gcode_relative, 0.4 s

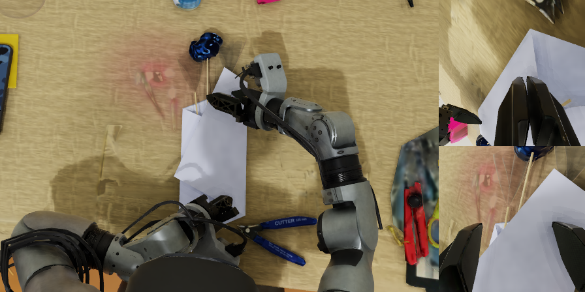R 354 5 48, 29 74 -61, 35 -67 -65, 58. L 176 -22 30, 42 -48 -77, -46 62 -63, 3. Camera 147 15 848, 15 -2 -99, 14 -99 4

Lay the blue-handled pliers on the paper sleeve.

T1 G91 G1 X-17.9 Y-19.3 Z27.5 A-2.3 B-3.6 C5.2 S42.6
T2 G91 G1 X0.0 Y0.0 Z0.0 A0.0 B0.0 C0.0 S2.4
